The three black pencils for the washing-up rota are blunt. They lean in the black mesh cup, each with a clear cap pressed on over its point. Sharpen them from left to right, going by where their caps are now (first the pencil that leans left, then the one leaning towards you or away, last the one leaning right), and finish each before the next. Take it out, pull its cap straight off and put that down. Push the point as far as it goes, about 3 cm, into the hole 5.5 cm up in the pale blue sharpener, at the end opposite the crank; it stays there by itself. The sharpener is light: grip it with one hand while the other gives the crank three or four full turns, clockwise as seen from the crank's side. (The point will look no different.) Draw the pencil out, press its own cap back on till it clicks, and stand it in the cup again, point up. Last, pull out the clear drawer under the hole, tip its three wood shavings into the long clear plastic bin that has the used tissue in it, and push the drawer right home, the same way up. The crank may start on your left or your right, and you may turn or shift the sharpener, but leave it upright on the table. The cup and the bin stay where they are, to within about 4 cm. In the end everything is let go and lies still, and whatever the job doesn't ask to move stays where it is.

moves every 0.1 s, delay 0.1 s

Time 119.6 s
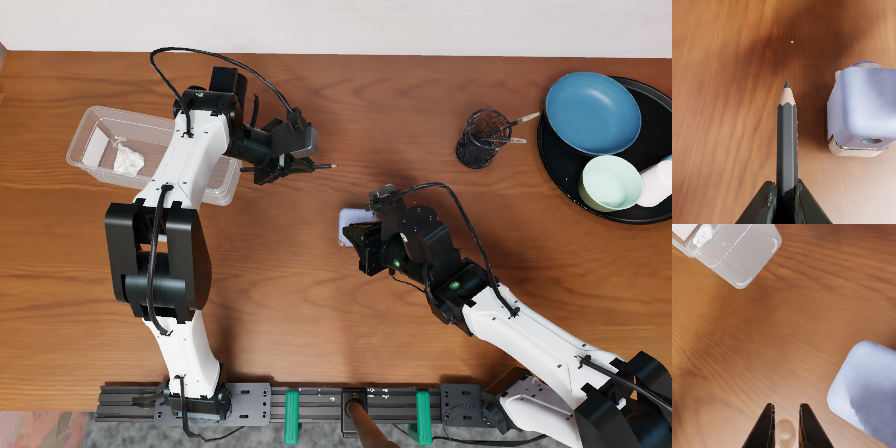C571 R504688315429549550570552549009 L488691341575566500500500400007

R510488525476515528492
R509490527476516528492
R507487529477516529492
R507486531478517529492
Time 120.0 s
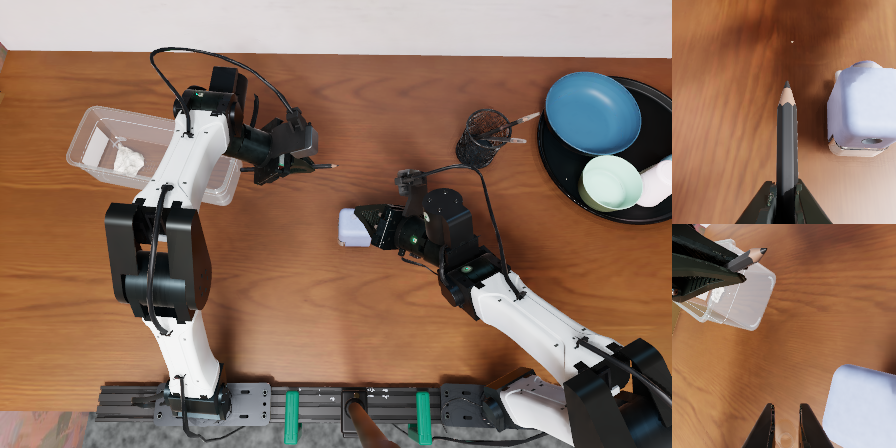C571 R508687323427541554560577523009 L488691341575566500500500400007

R507486532478517529492
R509488533478517529492
R511488535478519529492
R512489536478520529492
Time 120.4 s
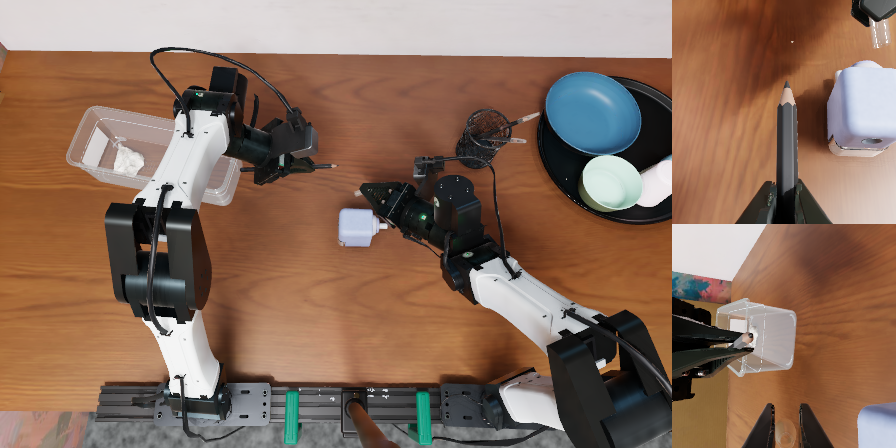C571 R511685333428532561539592498009 L488691341575566500500500400007

R505489534478519528492
R499490533479518527492
R488492524485513520492
R480495516490509513492
